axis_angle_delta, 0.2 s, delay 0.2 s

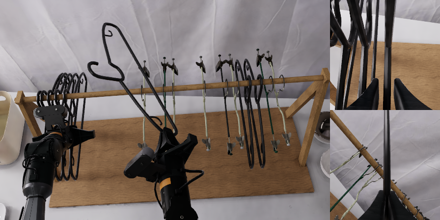R 377 83 420, 96 21 -16, 26 -61 75, 4. L 452 376 278, 67 12 -73, 18 -98 0, 16. Camera 10 -1 1075, 55 12 -83, 10 -99 -8

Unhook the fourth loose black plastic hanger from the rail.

right position: 0.0 0.0 0.0; rotation: 0.48 0.76 -0.44 0.1; gripper: 0.0
left position: -4.7 -0.8 3.5; rotation: 0.23 -0.90 -0.38 0.3; gripper: 1.8
